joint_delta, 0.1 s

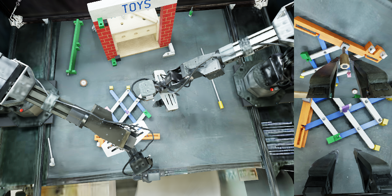R joints 5 9 27 9 24 -14, -54 -19 72, -11 49 -86, 98 22 0, 29. L joints -28 22 -2 6 75 32, -178 86 83, 13 4 -99, -44 90 -3, 17. Camera -290 14 818, 32 -2 -95, -8 -100 -1

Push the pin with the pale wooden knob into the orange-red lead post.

L500500509502497496487
